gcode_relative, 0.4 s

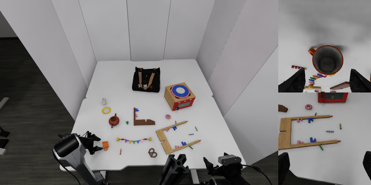R 101 -285 237, 83 12 -55, 17 -98 5, 101. L 248 358 61, 21 -58 -79, 93 36 -1, 59. Camera -129 78 961, 68 1 -73, 0 -100 -2

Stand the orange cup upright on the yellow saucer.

T2 G91 G1 X5.4 Y-17.1 Z-27.0 A0.5 B0.3 C0.3 S59.7
